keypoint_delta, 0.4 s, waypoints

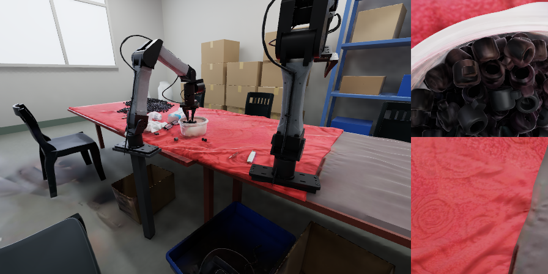R 399 9 727, 22 88 43, 91 -3 -41, 98. L -90 249 1003, -1 100 10, 100 2 -8, 23. Camera 331, 0 34 94, 100 1 0

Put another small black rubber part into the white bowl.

R500500500496500502504500498 L533459463499503466487497520
